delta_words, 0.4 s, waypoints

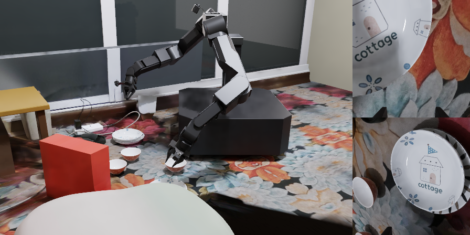R -311 649 2146, -18 80 -57, 23 60 77, 27. L -28 751 1455, -52 85 7, -83 -53 17, 34. Base. Camera 890, 0 34 94, 100 0 0

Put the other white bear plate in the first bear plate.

R up 1 tipleft 1 open 1 L right 4 down 18 tipaway 1 ccw 1 tipright 1 open 1 B500500500
